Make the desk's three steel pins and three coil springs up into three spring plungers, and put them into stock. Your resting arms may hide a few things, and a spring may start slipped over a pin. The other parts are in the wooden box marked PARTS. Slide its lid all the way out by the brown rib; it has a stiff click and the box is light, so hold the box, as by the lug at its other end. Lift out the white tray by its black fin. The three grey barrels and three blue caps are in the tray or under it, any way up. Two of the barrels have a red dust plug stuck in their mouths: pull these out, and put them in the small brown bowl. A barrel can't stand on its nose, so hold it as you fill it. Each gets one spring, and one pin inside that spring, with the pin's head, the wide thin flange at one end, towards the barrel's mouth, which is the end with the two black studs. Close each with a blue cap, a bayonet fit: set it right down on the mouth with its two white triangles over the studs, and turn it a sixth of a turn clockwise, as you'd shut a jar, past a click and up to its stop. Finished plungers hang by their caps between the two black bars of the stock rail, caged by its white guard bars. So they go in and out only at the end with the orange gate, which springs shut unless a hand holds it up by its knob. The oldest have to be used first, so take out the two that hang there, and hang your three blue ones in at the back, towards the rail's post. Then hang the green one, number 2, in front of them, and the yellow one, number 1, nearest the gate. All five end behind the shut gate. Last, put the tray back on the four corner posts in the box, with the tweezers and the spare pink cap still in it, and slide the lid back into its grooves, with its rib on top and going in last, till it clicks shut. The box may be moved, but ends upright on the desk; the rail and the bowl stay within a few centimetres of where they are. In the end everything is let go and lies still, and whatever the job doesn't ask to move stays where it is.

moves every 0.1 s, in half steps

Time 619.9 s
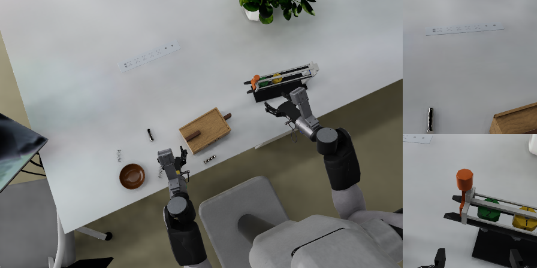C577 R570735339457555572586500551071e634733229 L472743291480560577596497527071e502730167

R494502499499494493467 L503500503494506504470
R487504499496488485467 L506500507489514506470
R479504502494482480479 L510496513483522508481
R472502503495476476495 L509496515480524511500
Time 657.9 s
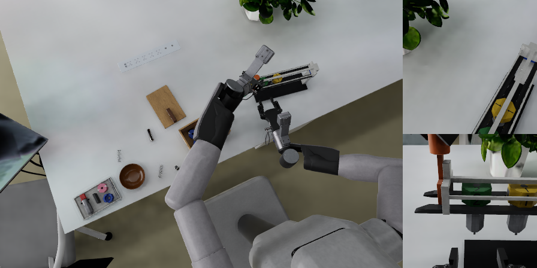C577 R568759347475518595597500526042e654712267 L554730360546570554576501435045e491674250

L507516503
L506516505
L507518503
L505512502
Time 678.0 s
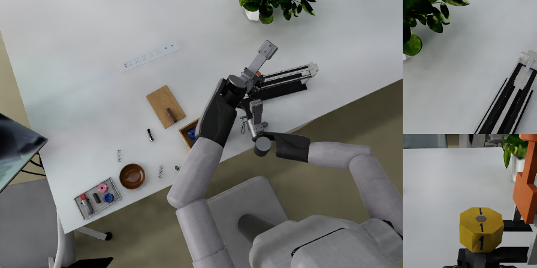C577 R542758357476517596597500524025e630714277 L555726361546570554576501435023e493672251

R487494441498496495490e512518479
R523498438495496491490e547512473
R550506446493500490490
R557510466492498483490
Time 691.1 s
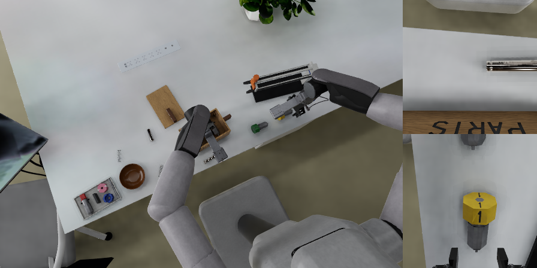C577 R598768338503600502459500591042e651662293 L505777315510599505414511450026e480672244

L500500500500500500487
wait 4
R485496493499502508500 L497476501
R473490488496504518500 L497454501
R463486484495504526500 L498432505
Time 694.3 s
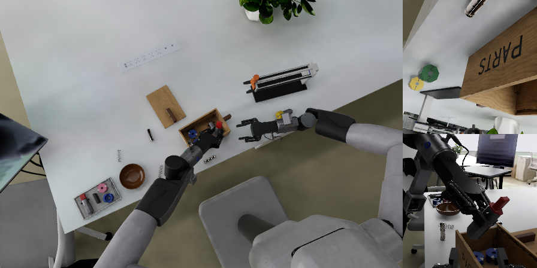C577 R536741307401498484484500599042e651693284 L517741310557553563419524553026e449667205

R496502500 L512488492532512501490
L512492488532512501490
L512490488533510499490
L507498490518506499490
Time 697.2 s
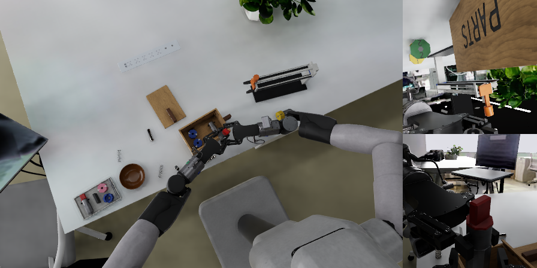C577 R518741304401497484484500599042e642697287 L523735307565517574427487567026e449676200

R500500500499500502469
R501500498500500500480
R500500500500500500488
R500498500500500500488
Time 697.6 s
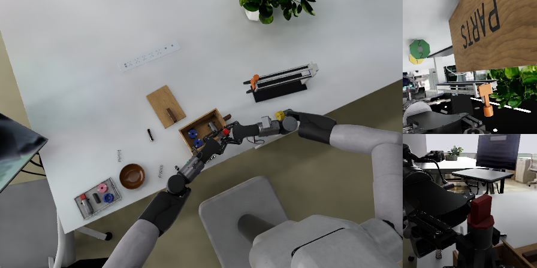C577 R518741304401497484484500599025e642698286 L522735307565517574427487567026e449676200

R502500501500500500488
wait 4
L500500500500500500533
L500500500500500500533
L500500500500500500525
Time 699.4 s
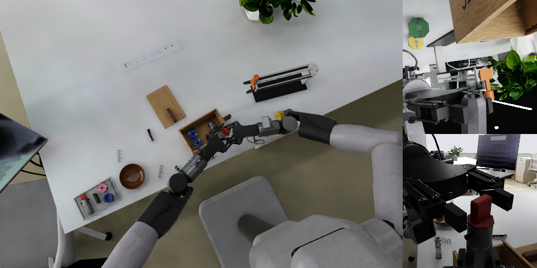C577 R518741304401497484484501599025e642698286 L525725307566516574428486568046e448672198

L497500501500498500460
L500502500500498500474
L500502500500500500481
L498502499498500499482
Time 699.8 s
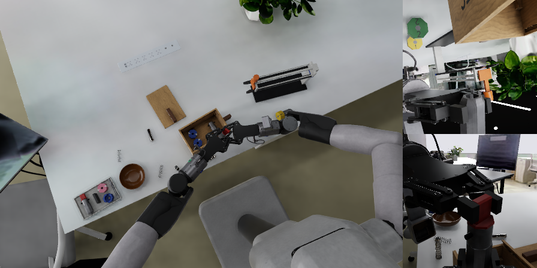C577 R518741304401497484484500599025e642698286 L525725308565517574427486567020e448672198

L498502499498500499482
hold
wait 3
L500494500
L502486501
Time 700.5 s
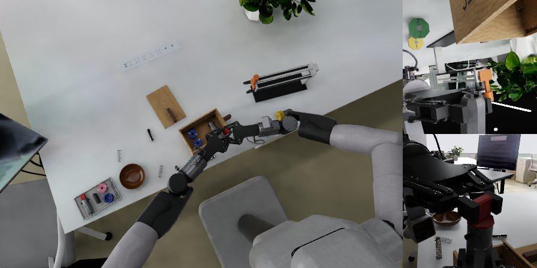C577 R518741304401497484484500599025e642698286 L525725307565517574427487567020e448672197

L502466496
L500450491
L475458478493498501490
L451474467484498502490
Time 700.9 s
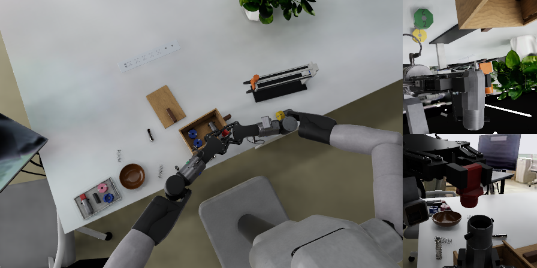C577 R518741304401497484484500599025e642698286 L523719305565520573427489568020e447669193

L449480471488498503490
L446494478480496504490
L439510479472494505490
L450504489480494504490
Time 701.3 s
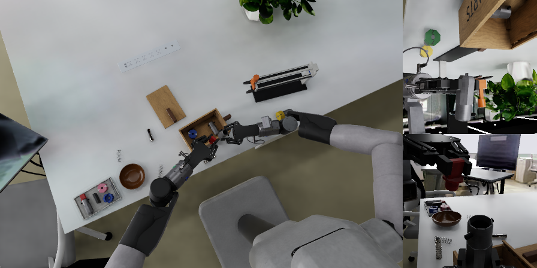C577 R518741304401497484484500599025e642698286 L511719298563535570426499567020e446664183

L448506488480494504490
L440512482473492506490
L448506490480492504490
L450506489480494504490
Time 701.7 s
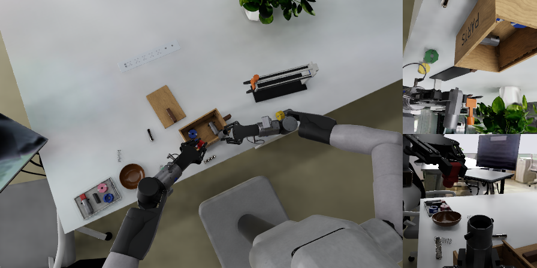C577 R518741304401497484484500599025e642698286 L501721295559548565423508563020e446661179

L440514482473492506490
L449506491482492505490
R496500500498504495490 L450508489482492505490
R492500499495510491490 L440518482473490507490
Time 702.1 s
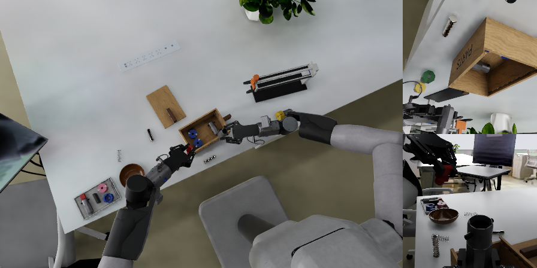C577 R517741305401499488488502599025e643697286 L490725291553562558419516557020e446660177

R494494493496506494490 L448512488480490506490
R493496492493510490490 L452512490482490505490e501506498
R488496497490518487490 L443524481475488506490e499506502
R490492489493512490490 L451522487482490507490
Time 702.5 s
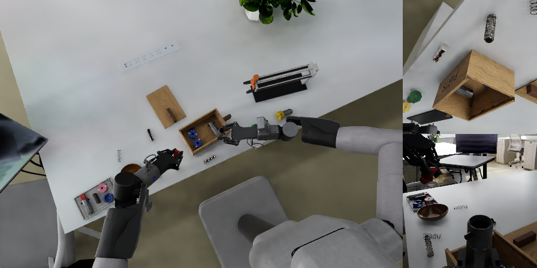C577 R515741305400507498498508600025e646695286 L479728287546573552414520547020e446660177

R489494491493514492490 L454524486482490507490
R487496494491520491490 L446528483476488509490
R490494489492516494490 L449526486481490509490
R490496489494516495490 L454528486482490507490
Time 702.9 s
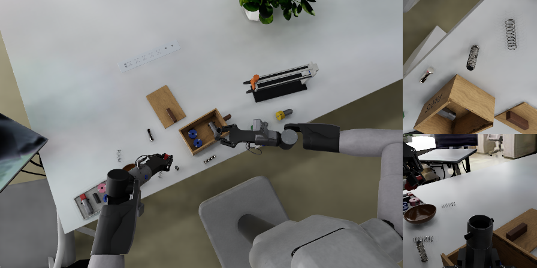C577 R513741305402513511513513598025e648694286 L469734284538582543410522538020e446659180

R488498492492520494490 L445536482476488509490
R488496488493516497490 L450532484481490509490
R486494487492516499490 L452532485483488510490
R484494491491520500490 L446540483478486510490
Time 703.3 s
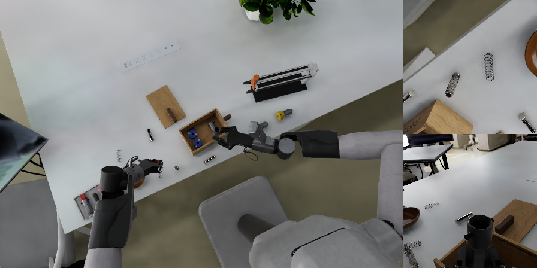C577 R512741305405518526529518594025e647696285 L458740280529590533406521526020e446659184

R483494488493518501490e490528489 L450538484481488509490
R484496486492518503490e487532485 L451540482483488510490
R485496489493522506490 L445546480479486513490
R485494489494520504490 L450544480480488511490
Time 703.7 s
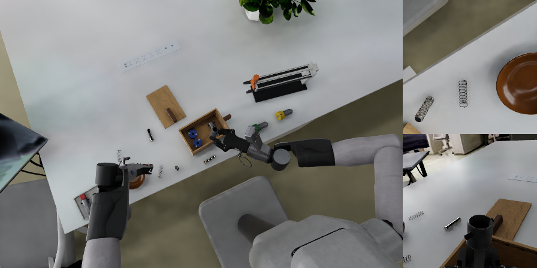C577 R510741305410518540543522587025e645701283 L448748276520595523402517514020e446659189

R488494488497508503490 L452544481482488512490
R491494490 L444546479479486513490
R497496497 L452544481482486512490
R497496497 L449544482483486514490
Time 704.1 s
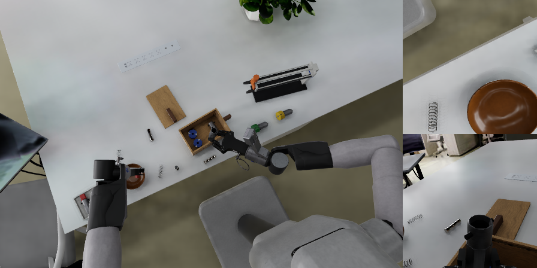C577 R509741304411518542545523586025e643702283 L438755273511599513401511504020e446660195

R497496497 L449546477481486513490e508496545
R497496497 L454542481482488512490e511494549
R496496498 L466522489489494510490
R498496499 L482522496495496506490
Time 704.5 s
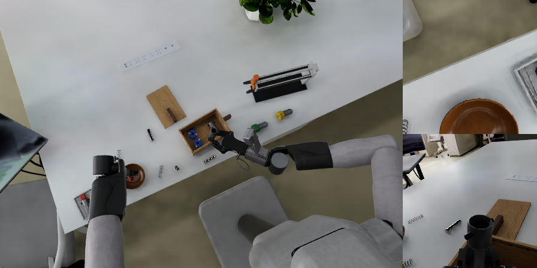C577 R509741304411518541545523586025e643702283 L430763270502600503400503495020e448660203

L486534492496496505490
L488536492497498503490
L490528493497498503490e508498526
L495518496e507490523
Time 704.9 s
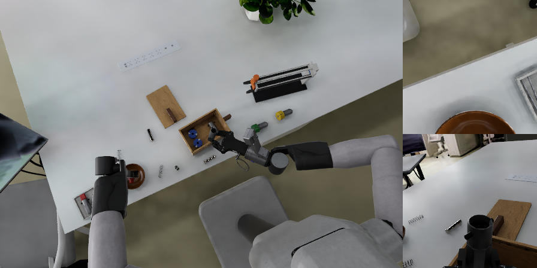C577 R509741304411518541545523586025e643702283 L428769269502600501400502492020e449662206

L490510498
L496512500
L498516499
L499520497
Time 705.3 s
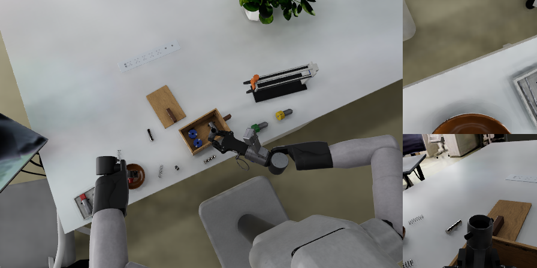C577 R509740304411518541545523586025e643702283 L427771269500600501400500493020e450662207

L499518497
L501516498
L501510498
L501506498
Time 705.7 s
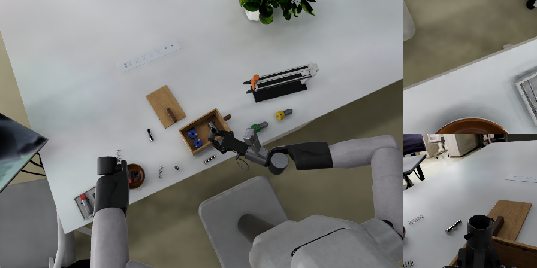C577 R508740304411518541545523586025e643702283 L427773269500600500400500492020e450663208

hold
hold
L498502499500500500514
L500502500500500500512
L500502500500500500509
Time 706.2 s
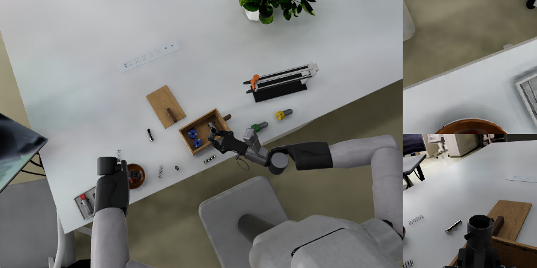C577 R508740304411518541545523586025e643702283 L427773269500600500400500492030e450663208

hold
hold
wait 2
L500486500
L500472500
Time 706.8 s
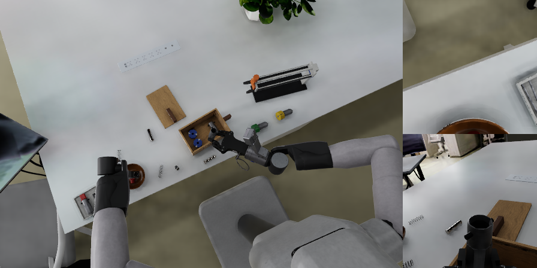C577 R508740304411518541545523586025e643702283 L428772269501600500400501492030e450663208

L511456509500504500500
L524448515500506500500
L546464529500510500500
L558484537502512501500
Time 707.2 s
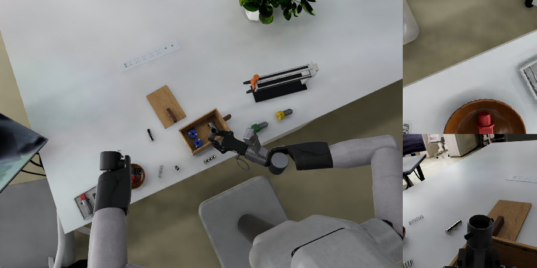C577 R508740304411518541545523586025e643702283 L434765272500600500400500497030e450659208

L562494537500514500500
L561496534500514500500e515484535
L561498536500512500500e516484538
L552496532499512502500
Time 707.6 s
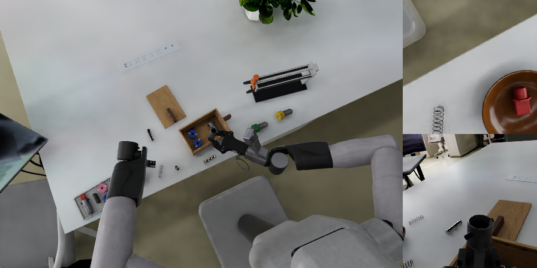C577 R508740304411518541545523586025e643702283 L445764279500600500400500505030e452657213

L533496519500508500500
L530498516500508500500
L528498515500506500500
L532498517500506500500
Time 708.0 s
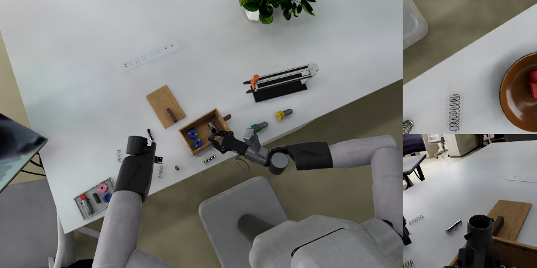C577 R508740304411518541545523586025e643702283 L452764283500600500401500511030e454657217

L523500512500506500500e513488521
L520500509e513486521
L512496508499504502500
L509496509
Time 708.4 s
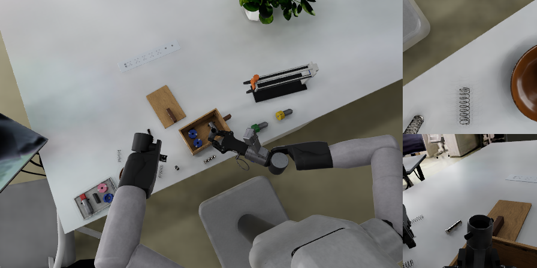C577 R508740304411518541545523586025e643702283 L456764285500600500401500513030e456655220

L512498508500504500500
L512498508
L512498508
L506498505
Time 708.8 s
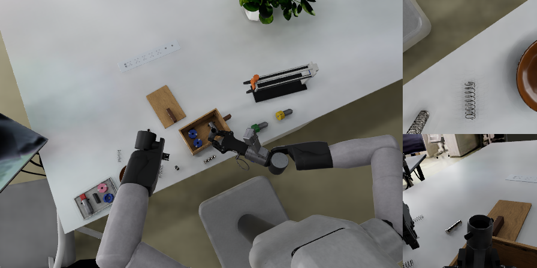C577 R508740304411518541545523586025e643702283 L458764286501600500401500515030e457655221

hold
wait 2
L499504497
L498508495
L500510491
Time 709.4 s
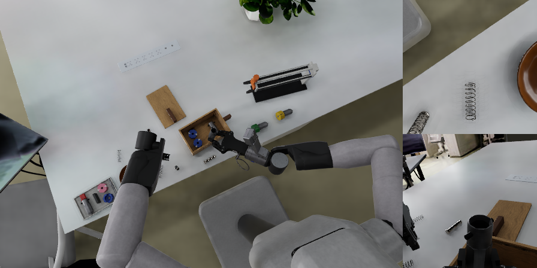C577 R508740304411518541545523586025e643702283 L458764286500600500401500515030e457655221

L499512488
L500510491
L500512491
L498512490
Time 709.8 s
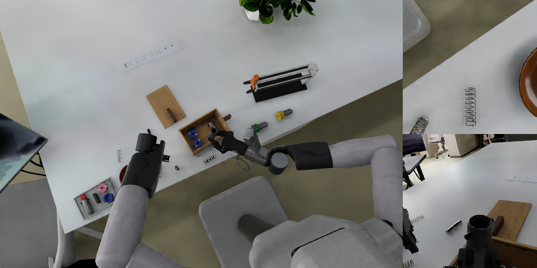C577 R508740304411518541545523586025e643702283 L458766285500600500401500515030e456656220

L499512488
L498512490
L498512490
L498512490
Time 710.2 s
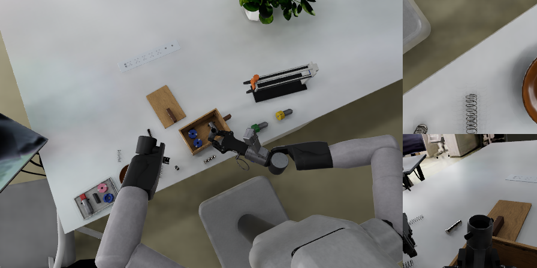C577 R508740304411518541545523586025e643702283 L458769283501600500401501515030e456657220

L498512490
L499512488
L499512488
L498512490
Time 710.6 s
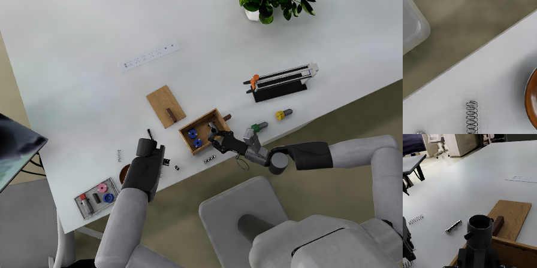C577 R508740304411518541545523586025e643702283 L458771282501600500401501515030e455658219

L498512490
L498512490
L499512488499502502500
L499512488
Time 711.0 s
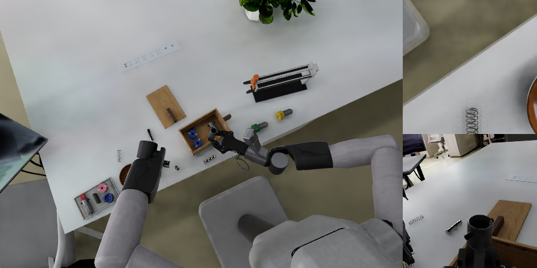C577 R508740304411518541545523586025e643702283 L458773280500600500401500515030e455659219

L498512490
L496512489
L498512490
L498512490
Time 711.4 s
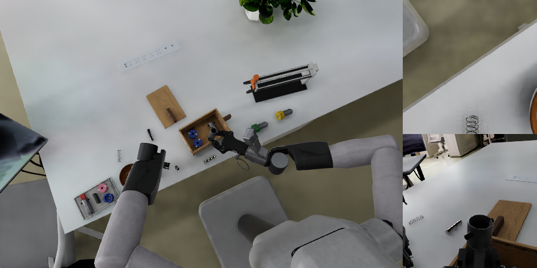C577 R508740304411518541545523586025e643702283 L457775279500600500401500515030e454660218

L498512490
L498514490
L497512492
L499512493
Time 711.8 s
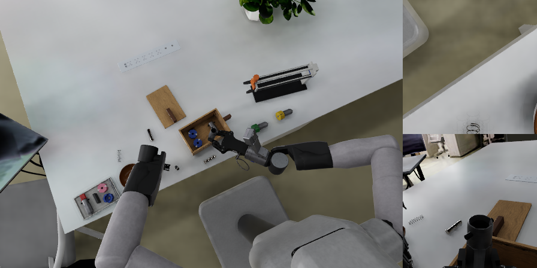C577 R508740304411518541545523586025e643702283 L457777278500600500401500516030e454660218

L499514497e497518497
L497512497e499516497
L499510497
L498508499
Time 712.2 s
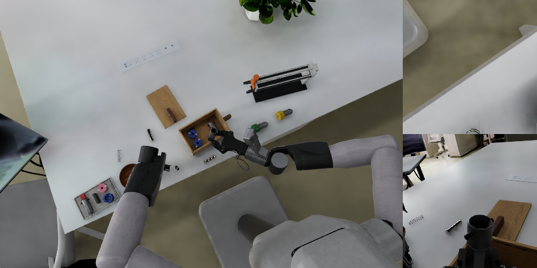C577 R508740304411518541545523586025e643702283 L457779277500600500401500516030e454663217

L500508500
L500500500
L500500500
hold
hold
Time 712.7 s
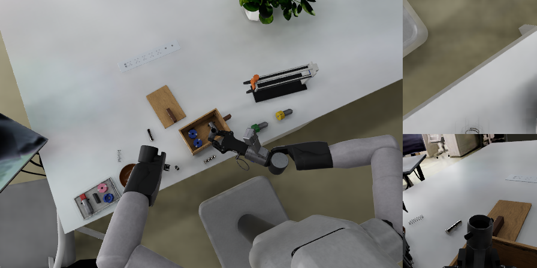C577 R508740304411518541545523586025e643702283 L457779278500600500401500515030e454663218

L500500500500500500476
L500500500500500500476
L500500500500500500486
L500500500500500500493
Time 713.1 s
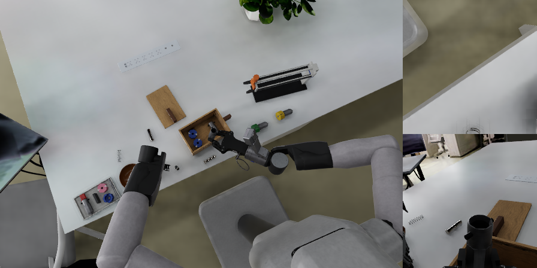C577 R508740304411518541545523586025e643702283 L457779278500600500401500515014e454662217

L500500500500500500493
L500500500500500500493
L500500500
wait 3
L500478500
L500454500
L510428511511502496490
L526414520518504493490
